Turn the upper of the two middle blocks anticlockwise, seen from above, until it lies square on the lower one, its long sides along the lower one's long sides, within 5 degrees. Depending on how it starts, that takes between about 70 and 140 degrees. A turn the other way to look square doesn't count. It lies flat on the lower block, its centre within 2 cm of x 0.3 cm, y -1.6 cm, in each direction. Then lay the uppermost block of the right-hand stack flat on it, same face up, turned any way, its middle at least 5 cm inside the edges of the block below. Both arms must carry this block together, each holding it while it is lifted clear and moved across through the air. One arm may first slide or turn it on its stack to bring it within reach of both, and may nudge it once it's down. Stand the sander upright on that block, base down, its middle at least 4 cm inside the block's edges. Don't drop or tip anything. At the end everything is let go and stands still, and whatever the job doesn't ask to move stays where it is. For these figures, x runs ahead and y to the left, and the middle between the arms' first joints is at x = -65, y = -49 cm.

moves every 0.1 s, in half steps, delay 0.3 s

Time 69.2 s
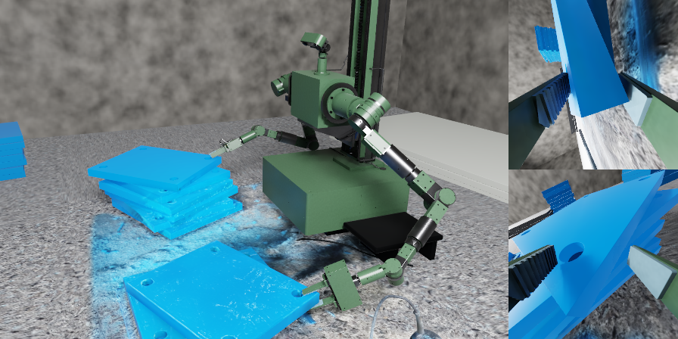C520 R442684797413537467478531593086e580683850 L541726554409540497540591502054e664660607

L496500492
L498502495
hold
hold
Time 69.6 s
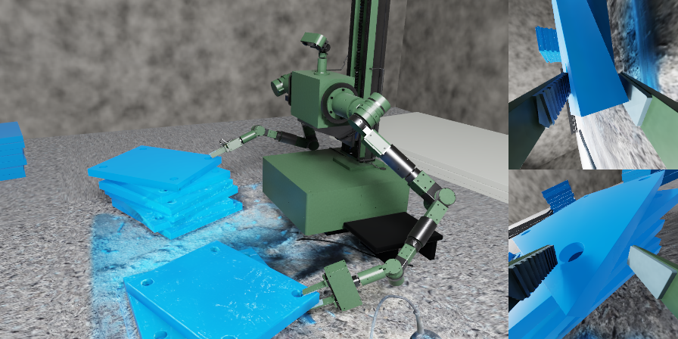C520 R442684797413537467478531593086e580683850 L541726554408540497540592502054e664660607

L499500497
hold
L501500498
hold
L499498497
hold
L501498498
hold
L498496499
hold
L500496500
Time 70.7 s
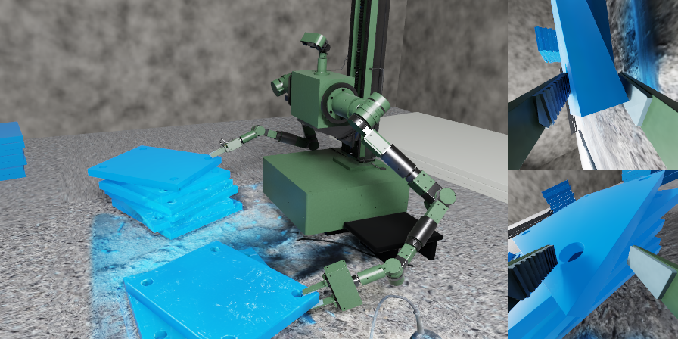C520 R442684797413537467478531593086e580683850 L541726554409540497540591502054e664659606

L500496500
L500496500
L500496500
L500496500
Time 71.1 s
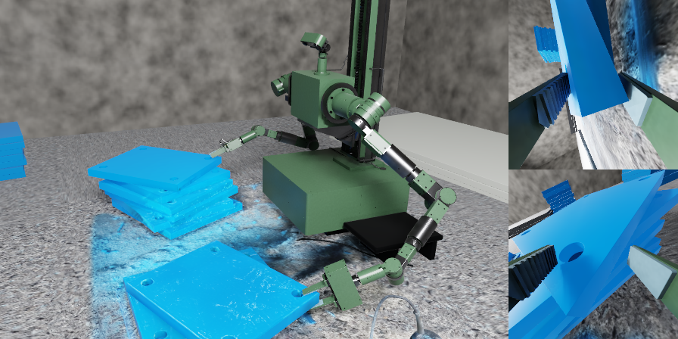C520 R442684797413537467478531593086e580683850 L541726554409541497541591501054e664659606

L500496500
L497494501
L498496499
L500496500
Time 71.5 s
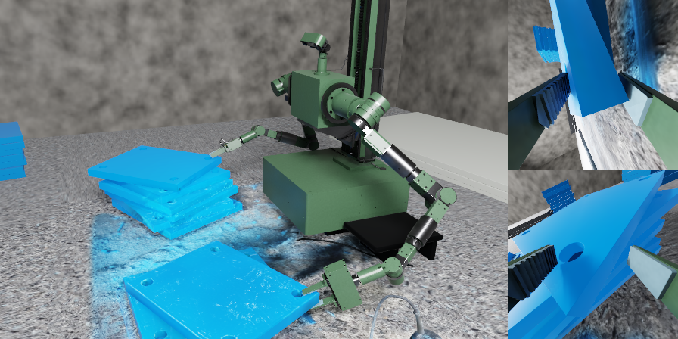C520 R442684797413537467478531593086e580683850 L541726554409541497541591501054e664659606

L499496502
hold
L497496501
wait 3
L500496500
L500496500
L499496502
L500494500
L498494499
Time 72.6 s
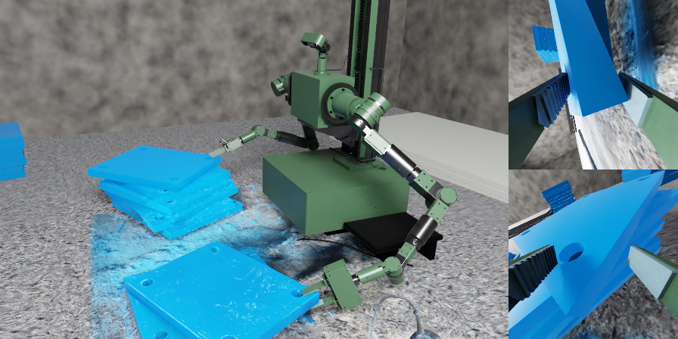C520 R442684797413537467478531593086e580683850 L541726554409542497542591502055e664658606

L498494499
L500494500
L500494500
L499494497
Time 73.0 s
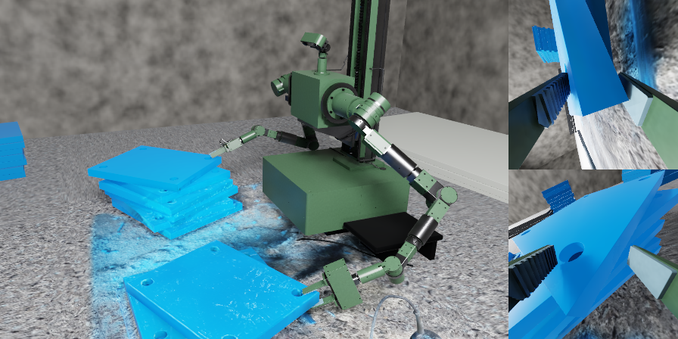C520 R442684797413537467478531593086e580683850 L542726554409542497542591502055e665658606

L499494497
L501494498
L501494498
L499496497
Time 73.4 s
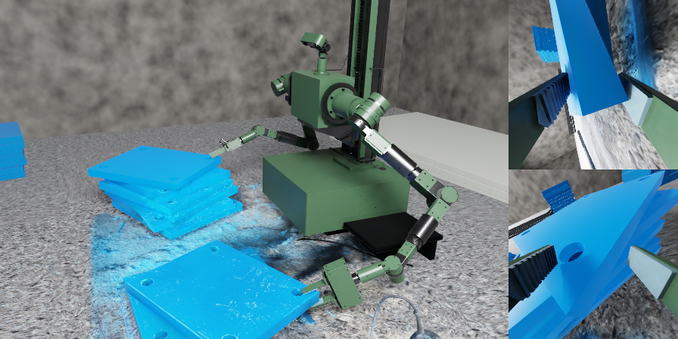C520 R442684797413537467478531593086e580683850 L542725555409542497542591502054e665658606

L500500500500500500490
L500500500500500500490
L498500493
L499506497
L499512497
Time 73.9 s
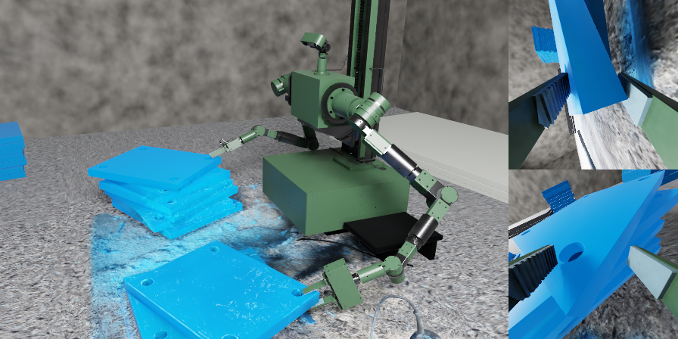C520 R442684797413537467478531593086e580683850 L542726555410543497543590502054e665658606

L503510499
L503504499
L503502497
hold
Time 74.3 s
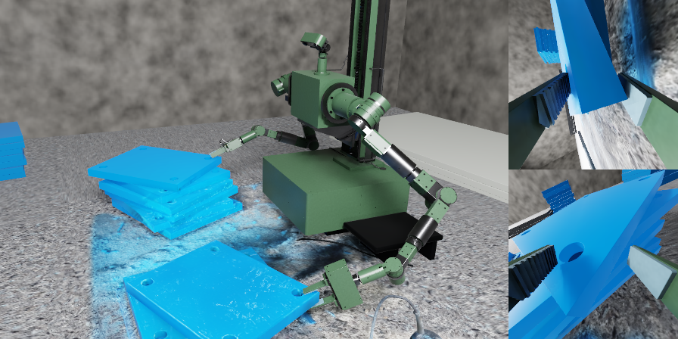C520 R442684797413537467478531593086e580683850 L542726555409541498541591502054e664659606

hold
L503502499
hold
L501500498
L501498498
L500498500
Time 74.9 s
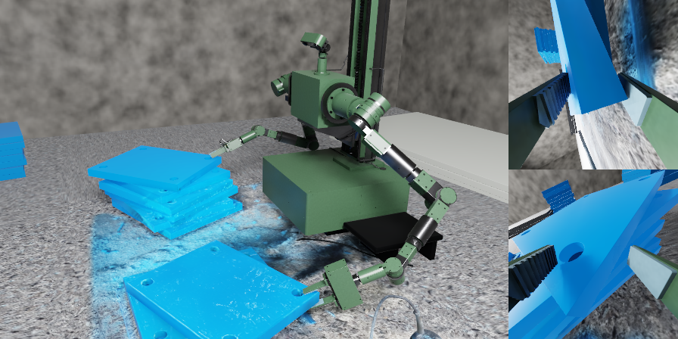C520 R442684797413537467478531593086e580683850 L542726555409541498541591501054e664659607

L500498500
L502496501
hold
L500496500
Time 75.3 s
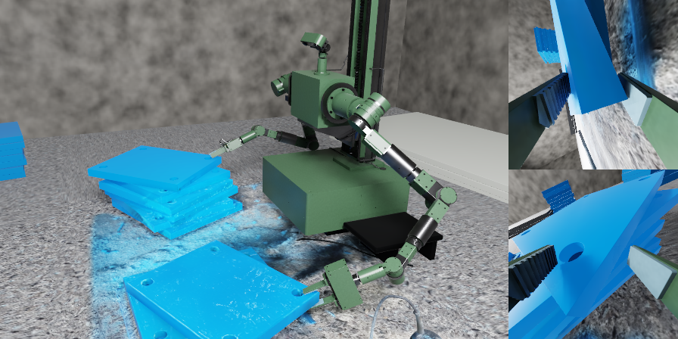C520 R442684797413537467478531593086e580683850 L542726555409541497541591501054e665659607

L500496500
L500496500
L500494500
L500494500
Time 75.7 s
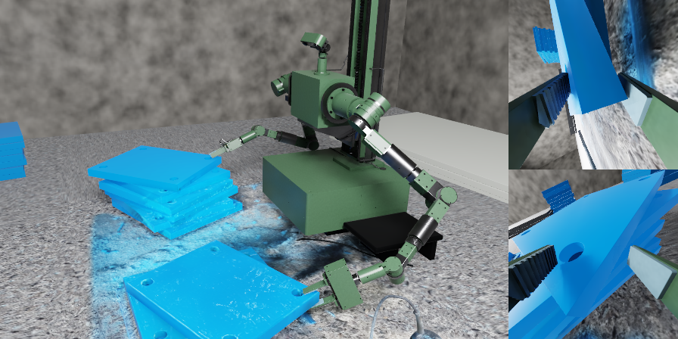C520 R442684797413537467478531593086e580683850 L542726555409542497542591501054e665658606

L500496500
L498494499
L498494499
L500500500500500500490
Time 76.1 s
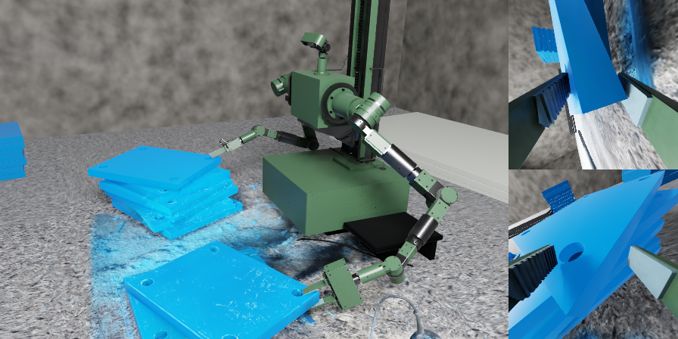C520 R442684797413537467478531593086e580683850 L542726555409542497542591501054e665658606

L500500500500500500490
L499502496
L500508500
L500502500
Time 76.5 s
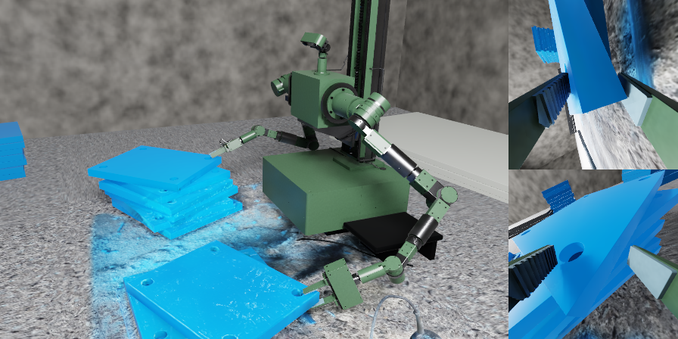C520 R442684797413537467478531593086e580683850 L542726555410542497542591502054e665658606

hold
hold
hold
hold
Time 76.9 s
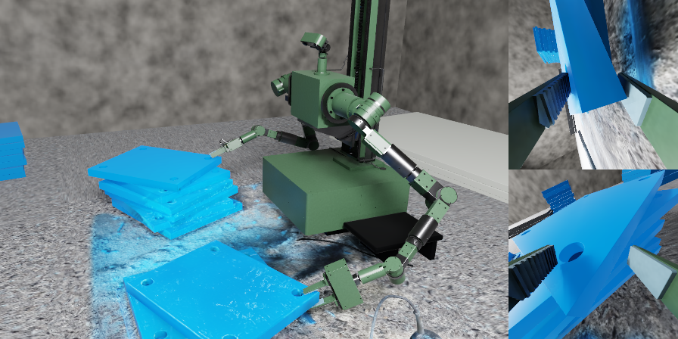C520 R442684797413537467478531593086e580683850 L542726555409542497542591502054e665659607

hold
L498502499
hold
L500502500
L498502499
L498502499
L499502497
L499504497
L499502497
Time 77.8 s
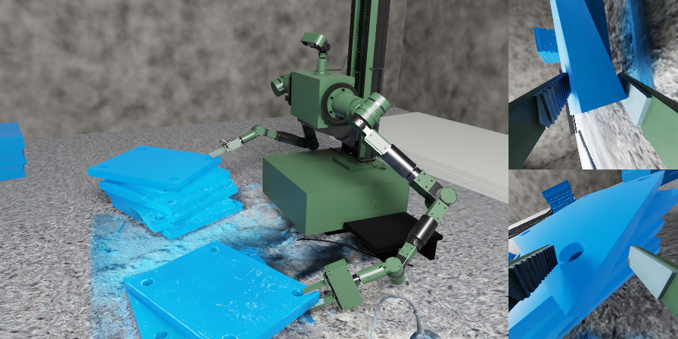C520 R442684797413537467478531593086e580683850 L542726555409541497541591501053e665659607

hold
hold
hold
L499502497
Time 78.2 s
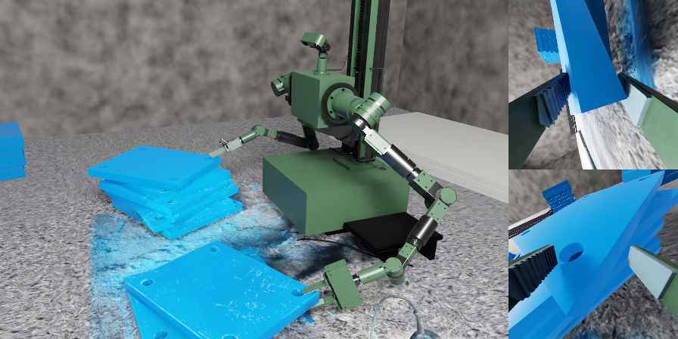C520 R442684797413537467478531593086e580683850 L542726555409541498541591501053e664659607

hold
L499502497
hold
L497500497
L499502497
L499502497
L499502496
L500500500500500500490
L500500500
L505492498
L504490499
hold
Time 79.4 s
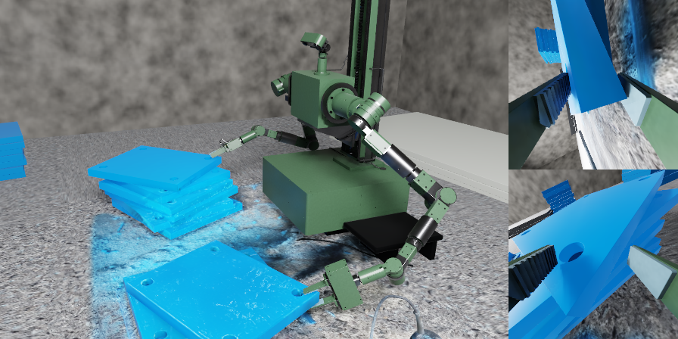C520 R442684797413537467478531593086e580683850 L542726555409540498540591501053e664659607

hold
hold
hold
hold
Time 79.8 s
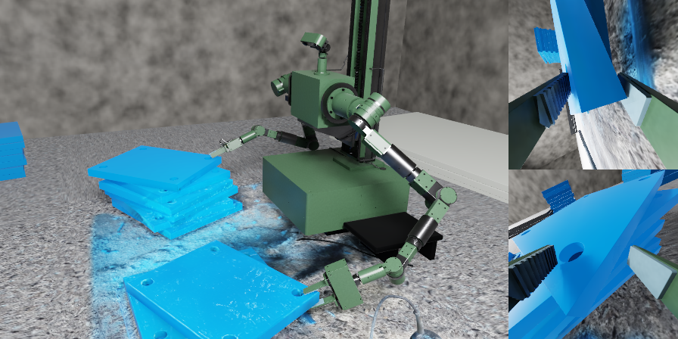C520 R442684797413537467478531593086e580683850 L542726555409541497541591501053e665659607

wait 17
L499500502500500500534
L499500502500500500534
L502500501500500500526
L500500500500500500506
hold
hold
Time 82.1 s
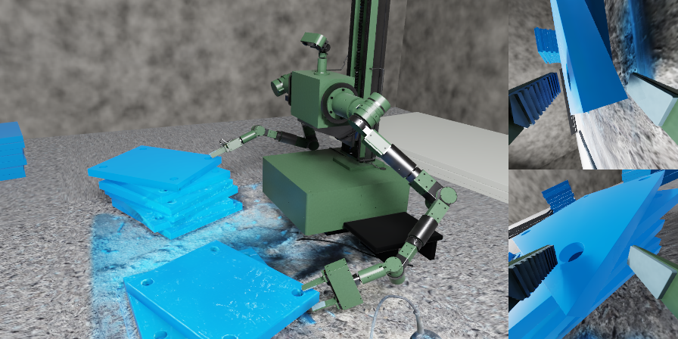C520 R442684797413537467478531593086e580683850 L542725555409541497541591501087e665659607

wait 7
L498496499
L498494499
L497494501
L496494501
L496492499
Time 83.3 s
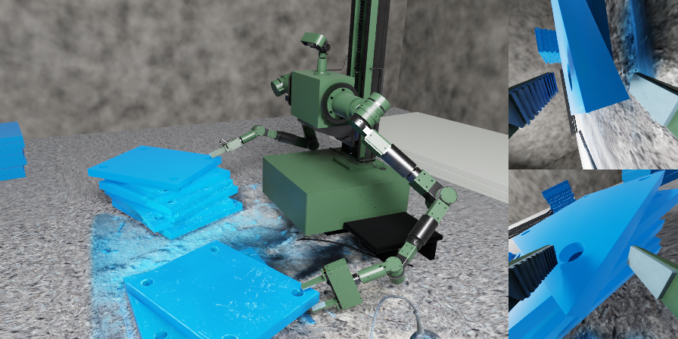C520 R442684797413537467478531593086e580683850 L542725555409541498541591501087e665658607

L496492499
L496492501
L497492501
L498494499
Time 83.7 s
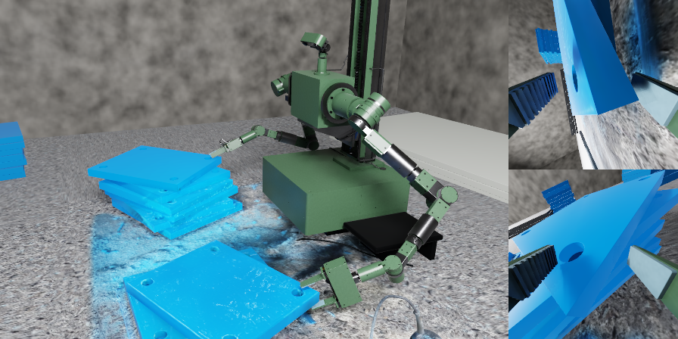C520 R442684797413537467478531593086e580683850 L541723555409541498541591501087e665658606

L498496499
L498496499
L498496499
hold
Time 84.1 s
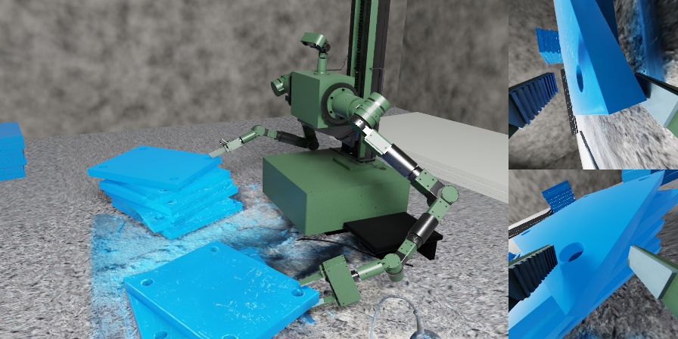C520 R442684797413537467478531593086e580683850 L540722555409541498541591501087e665657605

hold
hold
hold
hold
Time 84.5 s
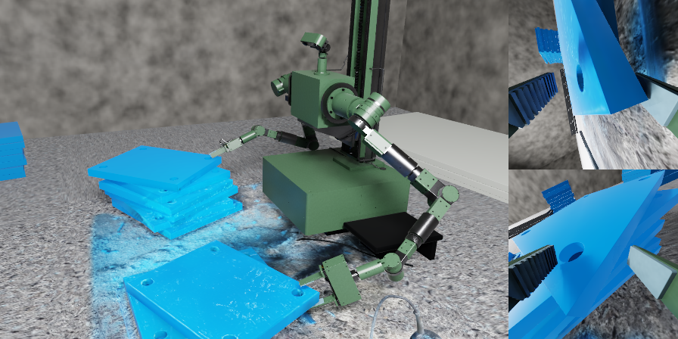C520 R442684797413537467478531593086e580683850 L540722555409541498541591502087e666657605

hold
L500498500
L500496500
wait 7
L500498500
L500498500
L500496500
hold
hold
hold
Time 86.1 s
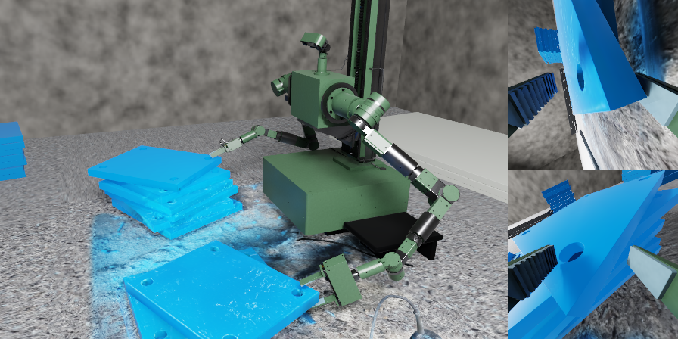C520 R442684797413537467478531593086e580683850 L541722555409542497542591501088e666656605

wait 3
L500498500
hold
L500496500
hold
hold
L497496501
L497496501
L500498500
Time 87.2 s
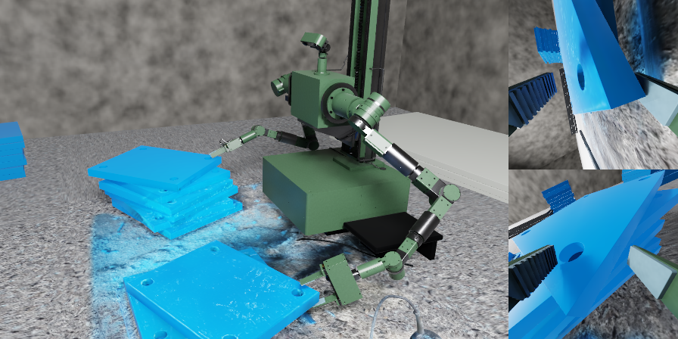C520 R442684797413537467478531593086e580683850 L541721555409542497542591501089e666655605

hold
hold
L500498500500500500507
hold
L500498500
L500496500
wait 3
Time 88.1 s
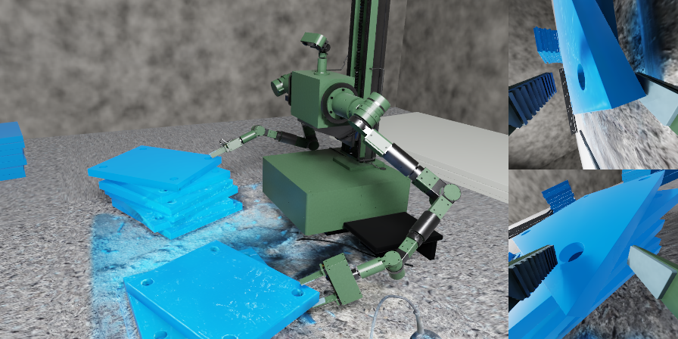C520 R442684797413537467478531593086e580683850 L541721555409542497542591501090e667655605

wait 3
L500496500
hold
L500500500
L500500500500500500500
L506518507
L501518503
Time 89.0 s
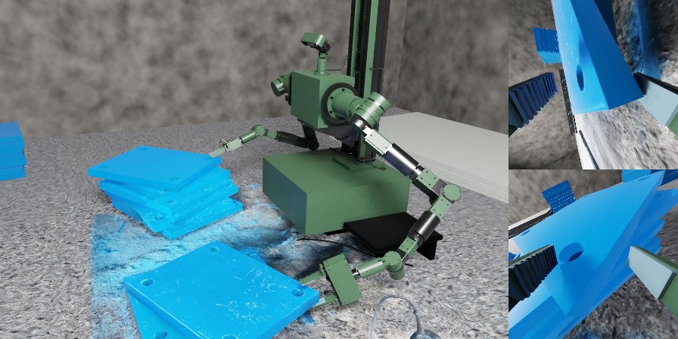C520 R442684797413537467478531593086e580683850 L541721555409542498542591502089e667655605

L500514500
L503508499
L503504499
L503504499
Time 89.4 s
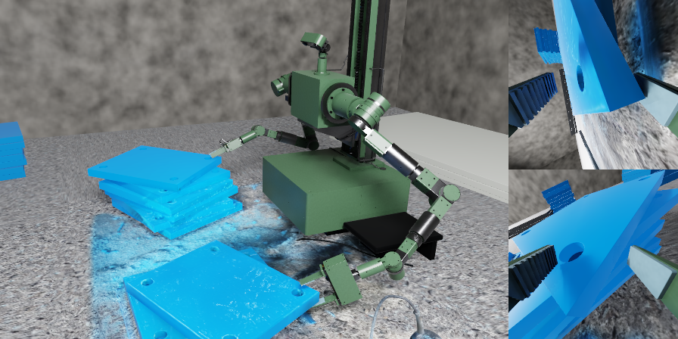C520 R442684797413537467478531593086e580683850 L541722556409542498542591502088e666656605

L503506499
L504510501500506500507
L506512502500512500500
L502508501500508500500
L502508501500506500506
L504510501499508502500
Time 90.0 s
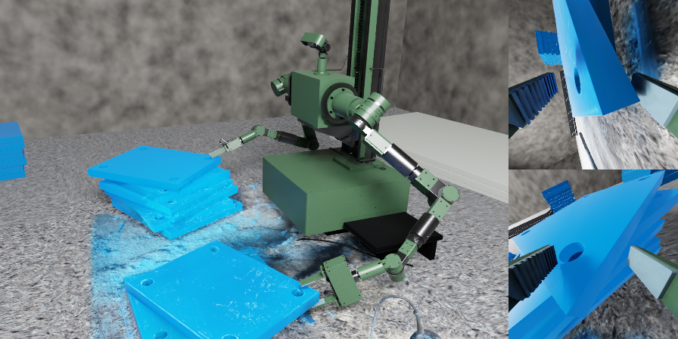C520 R442684797413537467478531593086e580683850 L542724556409542502542591500086e665656604

L503510499499510502500
L502508501500510500506
L502508501498508499500
L504510501499508502500
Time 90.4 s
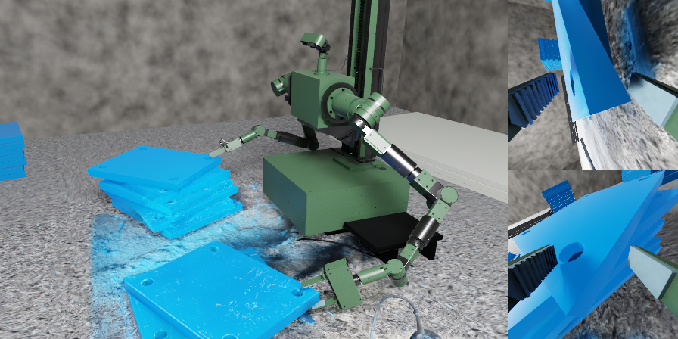C520 R442684797413537467478531593086e580683850 L542725556409541506541591498083e663657603

L502506501
L500506500500506500506
L502508501498508499500
L504508501500508500500
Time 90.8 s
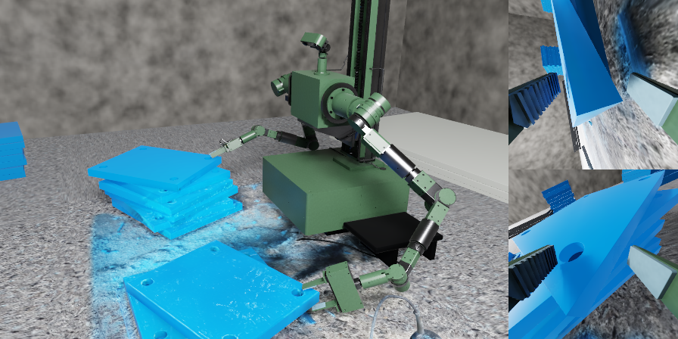C520 R442684797413537467478531593086e580683850 L543727556409540512540592495080e661657600

L502506501
L501500498
L500496500
L500496500
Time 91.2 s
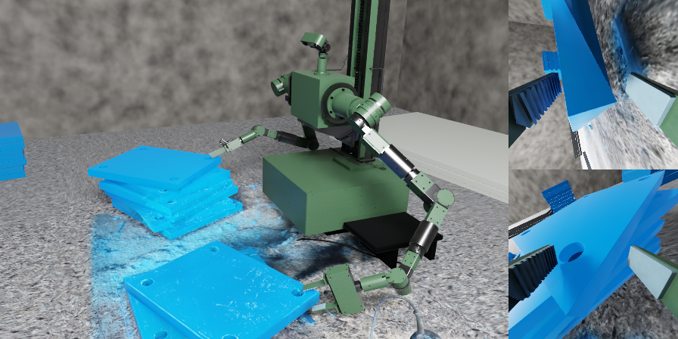C520 R442684797413537467478531593086e580683850 L543728557410540517539592493078e659657598

L500496500
hold
hold
hold
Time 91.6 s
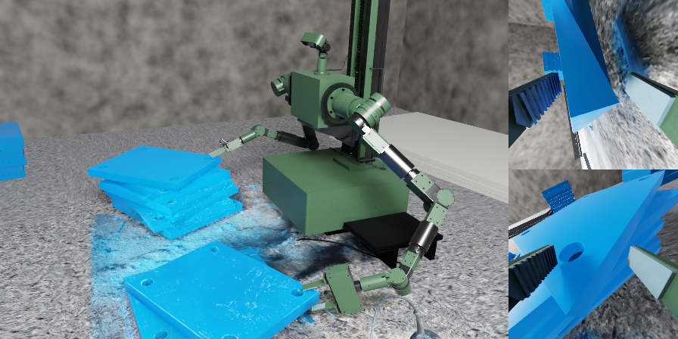C520 R442684797413537467478531593086e580683850 L543727558410540517539592493078e659657598

hold
L500498500498502499490
L498494499
L498494499500500500491
L497494501500500500493
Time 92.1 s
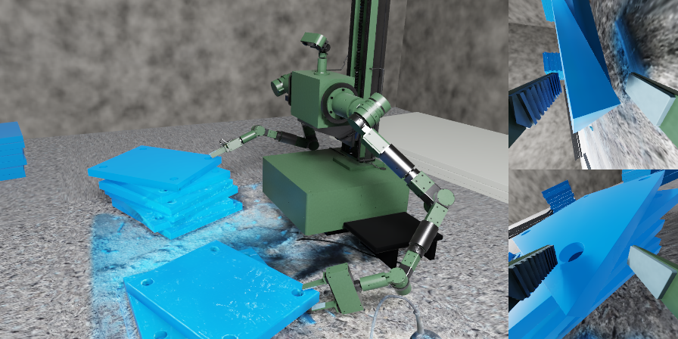C520 R442684797413537467478531593086e580683850 L543727558410540517539592493075e659657598

L499496502500500500460
L500498500500500500460
L500500500500500500460
L500500500500500500460
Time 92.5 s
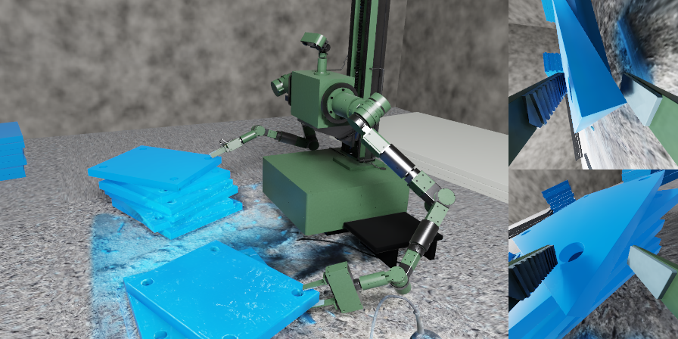C520 R442684797413537467478531593086e580683850 L542726558410540517539592493053e659656597

L500500500500500500460
hold
hold
hold
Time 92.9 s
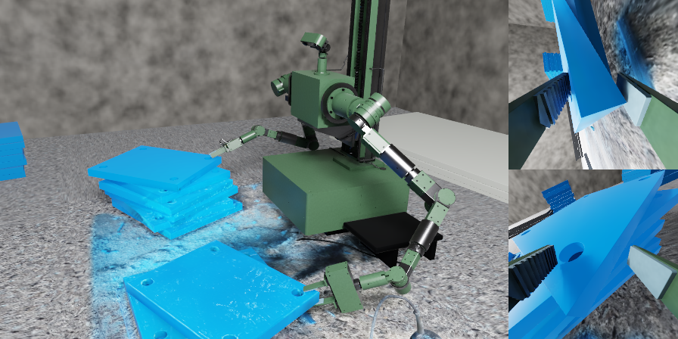C520 R442684797413537467478531593086e580683850 L542726558410540517539592492053e659656597

hold
L500498500
hold
L498498499
L498498499
L498496499
L497496501
L497496501
hold
L499498502
hold
L501498504
L502498507
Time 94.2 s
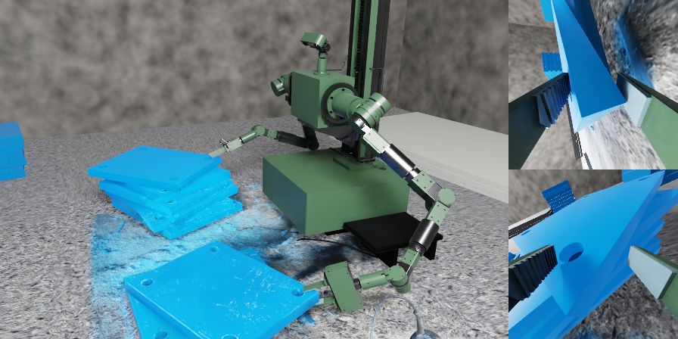C520 R442684797413537467478531593086e580683850 L542726558410541517540591492053e660656597

L500498511
L499498515
L500498517
L499498519
L500498523500500500490
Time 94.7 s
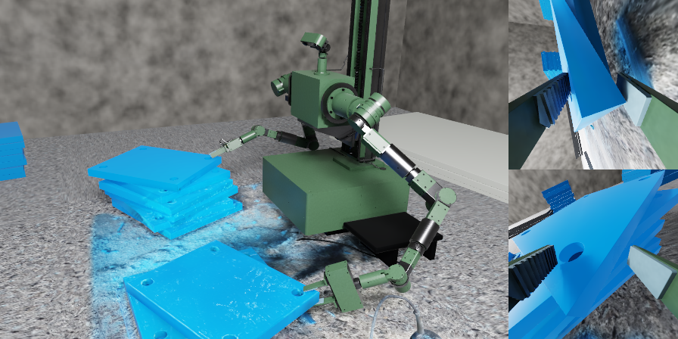C520 R442684797413537467478531593086e580683850 L542726558410541516540591492053e661656598

L500496528
L500496528
L499498525499500502490
L499498525
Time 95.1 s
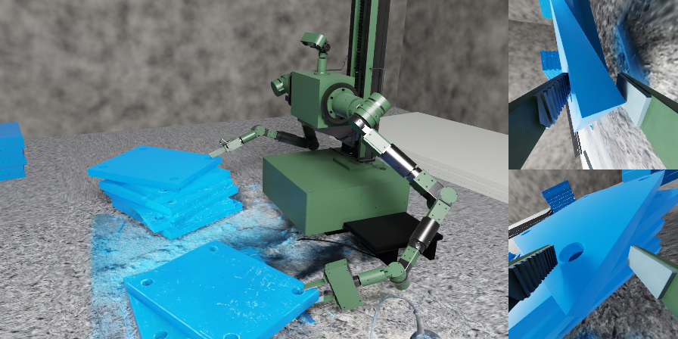C520 R442684797413537467478531593086e580683850 L543726561410541514541591493053e663656600

L500498528
L500496528
L499496527
L499498525
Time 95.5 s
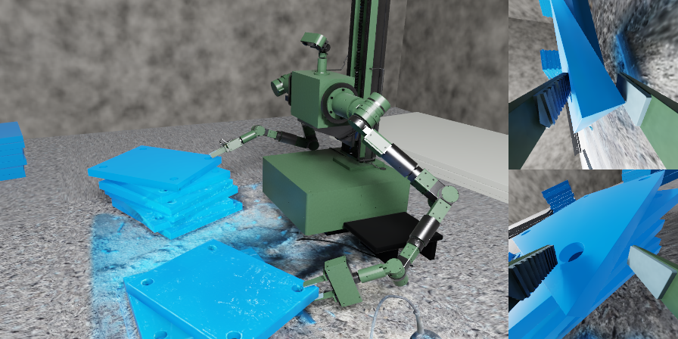C520 R442684797413537467478531593086e580683850 L543726565410541513541591494053e665656603

L499498525499500502490
L499496527
L498496529
L499496527
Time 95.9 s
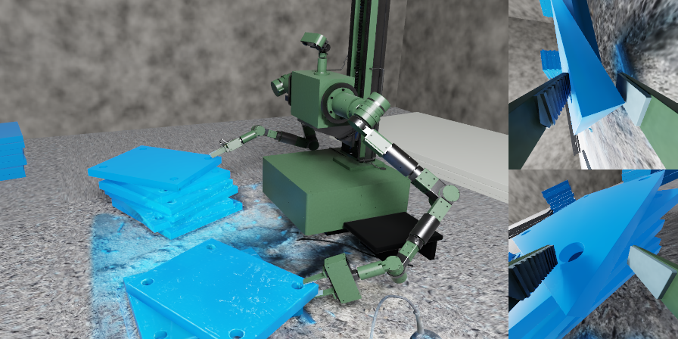C520 R442684797413537467478531593086e580683850 L543726569410541512541591495053e667656606

L497498526
L497498526
L497496526497500501490
L497494531
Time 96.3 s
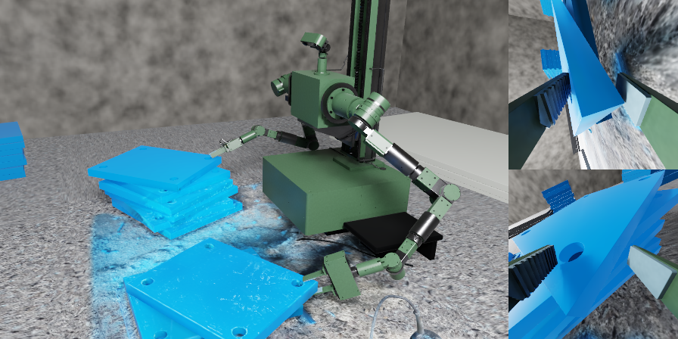C520 R442684797413537467478531593086e580683850 L543726573409541512541591496053e669656609

L498496529
L497496526
L497496525
L497496526
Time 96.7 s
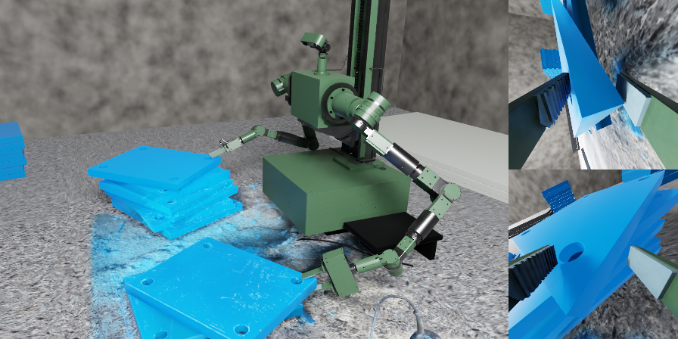C520 R442684797413537467478531593086e580683850 L543726577409541510541591497053e670657612

L497496526497502501490
L497496520
L497496520
L497496520
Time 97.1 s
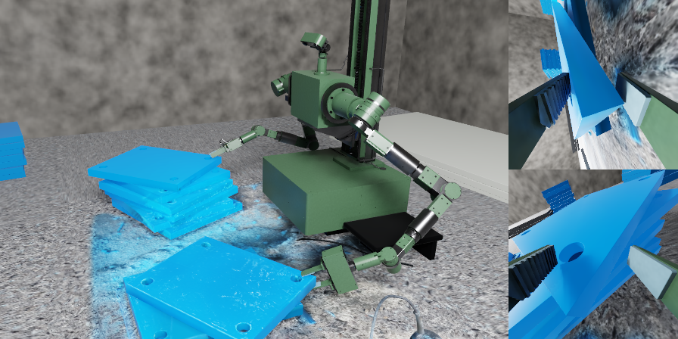C520 R442684797413537467478531593086e580683850 L543726581409541510541591497053e671657614

L497496520
L497496520
L497496520497502501490
L496496518
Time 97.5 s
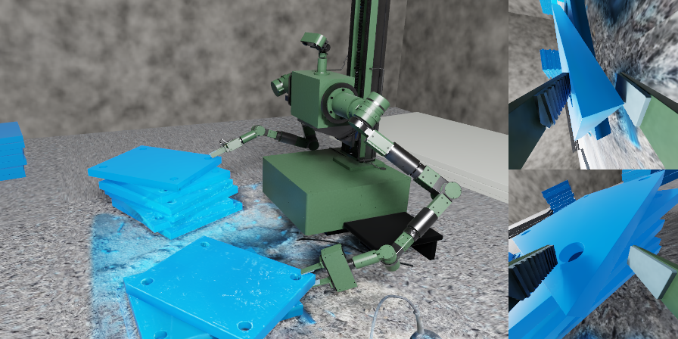C520 R442684797413537467478531593086e580683850 L543726583409541510541591497053e672657615

L496496516
L498496512
L497496514
L496496516
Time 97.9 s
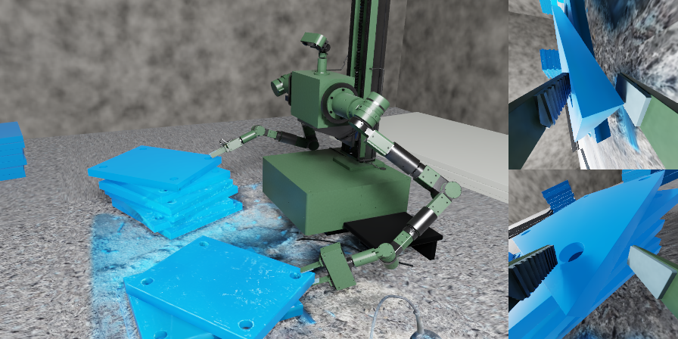C520 R442684797413537467478531593086e580683850 L542726585409541509541591497053e673657617

L496496518
L496496516
L498496516499502504490
L498496518
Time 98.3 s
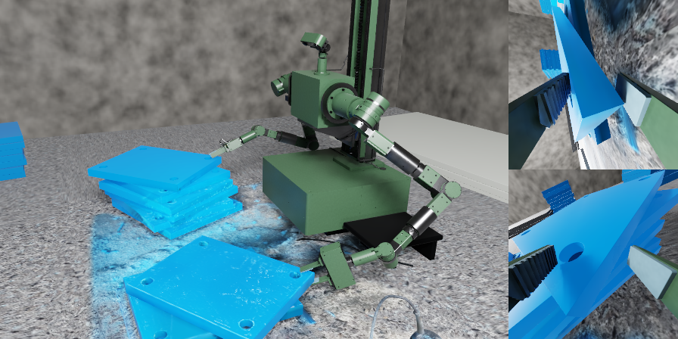C520 R442684797413537467478531593086e580683850 L542726586409542509541591497053e673657617

L496494518
L496494516
L496496516
L497496514
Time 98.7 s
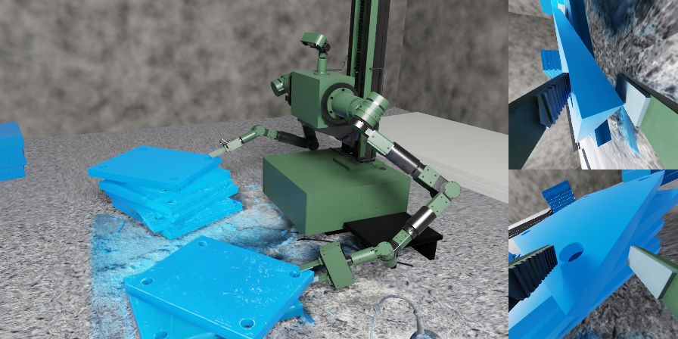C520 R442684797413537467478531593086e580683850 L542726588409541508541591497052e673658619

L497496509
L497496509
L497496508
L497496508
